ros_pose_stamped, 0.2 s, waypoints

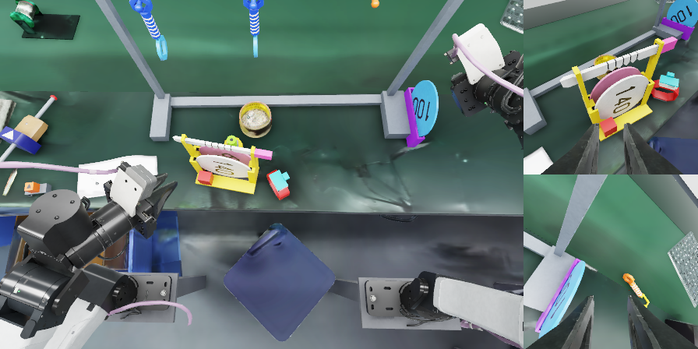R 420 -376 218, 75 -6 -66, 38 -78 50, 27. L 202 191 188, 71 -56 -43, -62 -78 -1, 20. Camera 55 3 715, 30 2 -95, 2 -100 -2
right_pose: {position: {x: 0.4197, y: -0.3760, z: 0.2179}, orientation: {x: 0.865, y: 0.289, z: 0.377, w: 0.163}}
right_gripper: {position: 0.0270}
left_pose: {position: {x: 0.2021, y: 0.1906, z: 0.1877}, orientation: {x: 0.798, y: -0.279, z: 0.506, w: 0.173}}
left_gripper: {position: 0.0198}

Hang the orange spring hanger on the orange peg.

right_pose: {position: {x: 0.4262, y: -0.4286, z: 0.1924}, orientation: {x: 0.863, y: 0.384, z: 0.275, w: 0.180}}
right_gripper: {position: 0.0268}
left_pose: {position: {x: 0.2020, y: 0.1906, z: 0.1868}, orientation: {x: 0.797, y: -0.277, z: 0.509, w: 0.170}}
